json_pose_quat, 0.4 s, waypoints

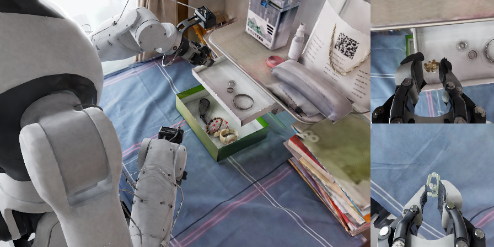R 241 -122 54, 26 27 -93, 72 -70 0, 17. L 484 51 268, 75 -13 -65, -13 -99 5, 22. Camera -24 -572 920, 37 53 -77, 83 -56 1
{"right": {"position": [0.241, -0.122, 0.054], "rotation": [0.076, -0.904, -0.381, -0.176], "gripper": 0.017}, "left": {"position": [0.484, 0.051, 0.268], "rotation": [0.051, 0.907, -0.047, 0.416], "gripper": 0.022}}

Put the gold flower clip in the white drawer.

{"right": {"position": [0.241, -0.122, 0.053], "rotation": [0.077, -0.905, -0.381, -0.176], "gripper": 0.000}, "left": {"position": [0.497, 0.026, 0.260], "rotation": [0.039, 0.911, -0.071, 0.404], "gripper": 0.000}}
